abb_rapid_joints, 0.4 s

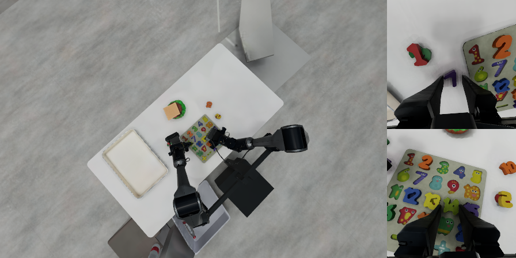R joints 54 106 -44 -70 22 104, 269 -51 19, 50 13 -85, 25 -97 0, 35. L joints -27 117 -71 0 48 -11, 330 145 15, -1 0 -100, -24 -97 0, 39. Camera 290 79 943, 9 -8 -99, -66 -75 0
T_ROB_R: MoveAbsJ [54.2,105.8,-44.1,-70.1,22.0,103.6], vmax, fine, tool0;
T_ROB_R: g_MoveTo 34.8;
T_ROB_L: MoveAbsJ [-27.2,116.6,-70.7,-0.1,48.1,-11.0], vmax, fine, tool0;
T_ROB_L: g_MoveTo 39.2;

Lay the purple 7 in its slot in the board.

T_ROB_R: MoveAbsJ [54.4,105.8,-44.4,-70.2,22.4,104.1], vmax, fine, tool0;
T_ROB_R: g_MoveTo 34.5;
T_ROB_L: MoveAbsJ [-27.2,116.7,-70.6,-0.1,47.9,-10.9], vmax, fine, tool0;
T_ROB_L: g_MoveTo 26.4;
